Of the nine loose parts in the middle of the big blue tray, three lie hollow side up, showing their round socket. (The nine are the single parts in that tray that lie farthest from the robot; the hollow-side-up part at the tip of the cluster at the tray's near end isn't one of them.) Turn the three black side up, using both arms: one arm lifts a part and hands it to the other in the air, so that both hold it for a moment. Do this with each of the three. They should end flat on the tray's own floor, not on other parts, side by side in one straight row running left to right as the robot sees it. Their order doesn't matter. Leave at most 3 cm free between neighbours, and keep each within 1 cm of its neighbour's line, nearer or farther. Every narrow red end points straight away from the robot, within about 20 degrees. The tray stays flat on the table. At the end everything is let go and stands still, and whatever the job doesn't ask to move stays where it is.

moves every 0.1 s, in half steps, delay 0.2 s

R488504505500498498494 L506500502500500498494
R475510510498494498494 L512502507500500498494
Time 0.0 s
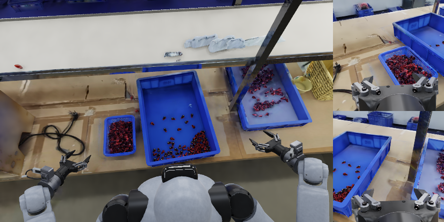C562 R614750347462557573589499546090e623722207 L393753327526558577595498470090e410719186

R442522520496484494488e535452522 L527504514500500496488e490464497
R422530531495478488488e551436540 L539506521501500492488e486454499
R398542531489468483488 L555516522497500488488
R389544535489460481488 L566514531497498484488
R391544537489456479488 L583512540498498476488e471484518
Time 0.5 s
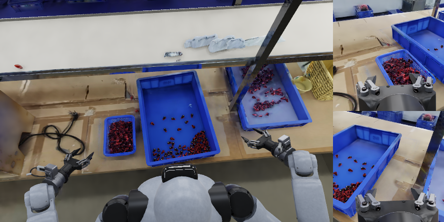C562 R602755353457561567582495557077e631714215 L398754331528556578595493471075e408714187

R397544535490456477488e567444641 L593512544498498472488e462476523
R403542536490456477488e556446656 L595522541496498470488
R405544534488454475488 L599518545498496466488
R409542534488454475488 L599516547499496462488e451488545
R407540536490454477488 L599514545499498462490e442474554
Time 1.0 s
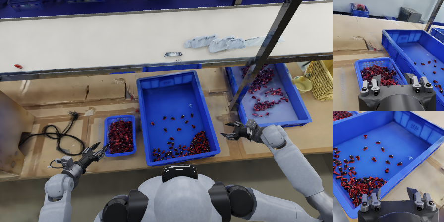C562 R574766362450576541551488585059e646703250 L419757342537550578592470476055e400713193

R409544536490456477488 L596526539494498466494
R409546536488456477489 L595522543496496466500
R407550536488456477492 L597516543496496466500
R409552540490458477500 L595518541496498468500
R407558540491462479500 L586516536498500476500
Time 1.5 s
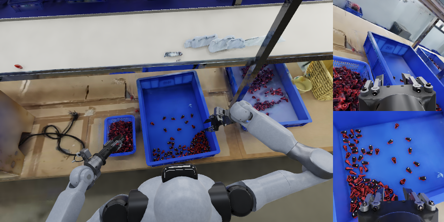C562 R550777370457589511508491599042e642698296 L443761355548536580578440481043e387712208

R405562542491464481500 L572516531497500482500
R417566534493474485500e388486615 L556514526499500488500
R432566531495484490500e402494584 L545514519499500492500
R466552522499494492500 L529510512
R481536511 L518508507498500498500
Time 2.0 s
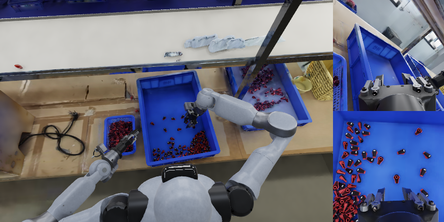C562 R526792379470595493476500597040e618695332 L462763364552527581565427482043e375709231

R498520506 L506504504
R498508502
hold
hold
hold
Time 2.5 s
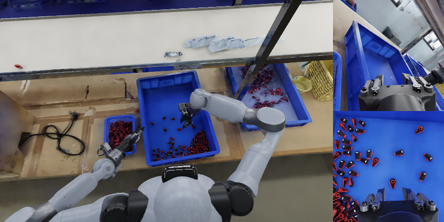C562 R522798381473596492475501597040e611697338 L465764365553527581564425483043e372705240

R492524499500498500500
R486548495
R485556491
R486550493498498500500
R488536497e479500513
R494530498e481490511
R500518500
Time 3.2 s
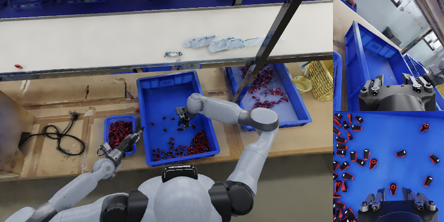C562 R519807380473596491473501596040e607702340 L465764365553527581564425483043e372705240

R500510500
R498504500500500500494
R498502498500500500494
R498500500500500500488e494482504
R500500498500500500488e492480503
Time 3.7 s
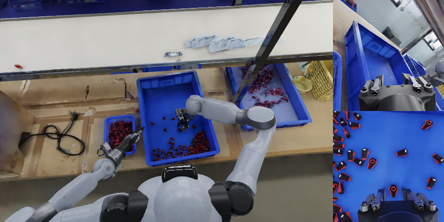C562 R518812380473596491473501596038e605701341 L465764365553527581564425483043e372705240

R502500500500498500488
R500500500500500500488
R500500500500500500488
R500500500500500500489
R500500500500500500491
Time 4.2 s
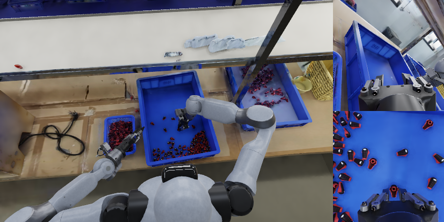C562 R518812379473596491473501596019e604699342 L465764365553527581564425483043e372705240

R498500500500500500491
R498500500500500500494
R500500500500500500504
hold
hold
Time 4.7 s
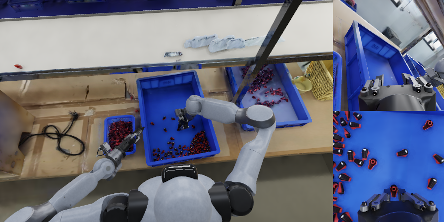C562 R517812379473596491473501596017e604699342 L465764365553527581564425483043e372705240

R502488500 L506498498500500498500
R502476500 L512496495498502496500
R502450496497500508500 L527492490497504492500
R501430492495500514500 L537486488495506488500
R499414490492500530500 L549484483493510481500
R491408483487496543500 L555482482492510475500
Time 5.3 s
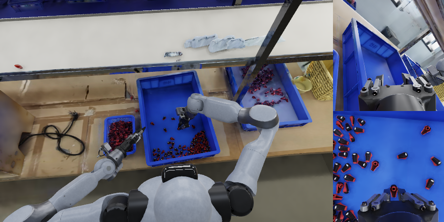C562 R518807379471595490473502596017e606696341 L467763365554526580561423484043e372705242

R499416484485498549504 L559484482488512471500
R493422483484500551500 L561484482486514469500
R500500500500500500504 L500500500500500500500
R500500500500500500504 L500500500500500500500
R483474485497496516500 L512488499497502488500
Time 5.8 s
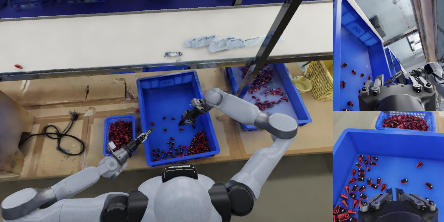C562 R516784374438576479470502595008e621697330 L481757361566517573539409486043e371697256

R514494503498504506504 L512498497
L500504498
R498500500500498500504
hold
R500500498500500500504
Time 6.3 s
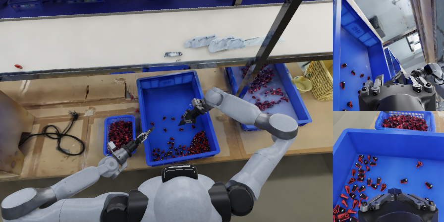C562 R516784375438575479470501595001e621698329 L481757361566517573538409486043e371697256

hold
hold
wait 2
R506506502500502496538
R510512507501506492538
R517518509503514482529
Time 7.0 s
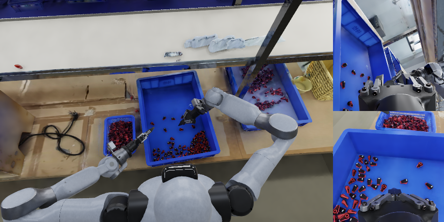C562 R516785374438576479470502595004e621697330 L481757361567517573538409486043e371697256

R523524512504518472511
R523528510504522466500
R523532512507528460500
R520532505506524464500
R514530501504518472500
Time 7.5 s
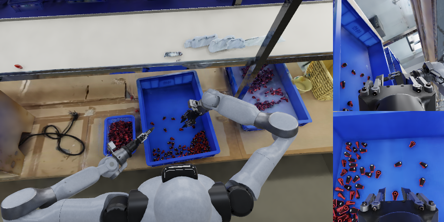C562 R522791379455589492489503599036e620694331 L481757361567517573538409486043e371697256

R508528501501510484500e471470520
R500522498501504492500e473466516
R508512503502502494500
R504504500
hold
